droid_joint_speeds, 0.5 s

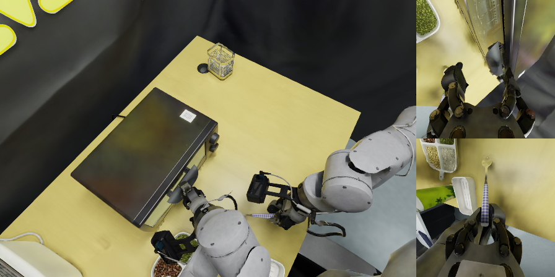R joints -75 -42 46 -141 -41 57 75, 223 -87 126, 19 35 -92, 14 -94 -32, 15. L joints 6 -63 6 -111 -122 14 68, 426 2 185, 54 -19 -82, 77 -28 57, 83. Camera 327 67 765, 25 -36 -90, -83 -56 0

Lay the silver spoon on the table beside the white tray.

[-0.50, -0.21, -0.05, 0.14, -0.30, -0.18, -0.31, 1.00, 0.00, 0.00, 0.00, 0.00, 0.00, 0.00, 0.00, 0.30]
